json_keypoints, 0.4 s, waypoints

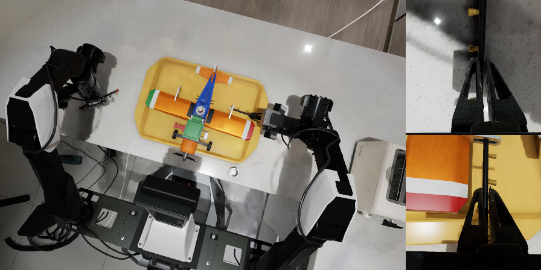R 439 -153 78, 12 80 -59, 99 -3 16, 5. L 349 385 13, -18 18 -97, 73 68 -1, 5. Camera 275 -35 810, 8 3 -100, 29 -96 -1
{"right": {"points": [424.9, -248.6, 148.8, 426.8, -152.4, 75.9, 451.7, -153.2, 80.0]}, "left": {"points": [370.6, 363.0, 128.8, 358.1, 393.1, 12.7, 339.6, 375.9, 12.9]}}

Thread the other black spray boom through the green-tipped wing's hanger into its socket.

{"right": {"points": [425.5, -220.7, 147.1, 429.7, -124.6, 74.7, 449.5, -125.2, 77.7]}, "left": {"points": [378.8, 360.6, 160.2, 376.0, 381.9, 41.7, 357.7, 373.8, 42.4]}}
